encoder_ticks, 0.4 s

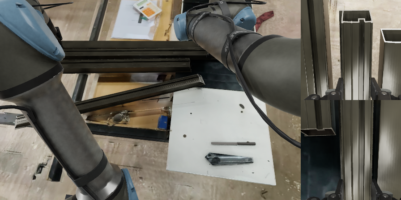R joints -69 -126 -84 -61 89 -73, 692 -130 38, 0 -1 -100, 100 7 0, 41. L joints -56 -126 -85 -60 89 -60, 642 522 34, 0 0 -100, 100 8 0, 41. Camera 75 -2 751, 45 11 -89, 12 -99 -6
1265,610,1097,1353,3057,1219,41,1416,613,1084,1362,3062,1363,41

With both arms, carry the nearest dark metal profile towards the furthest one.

1267,607,1089,1363,3057,1219,26,1416,605,1081,1372,3062,1363,26
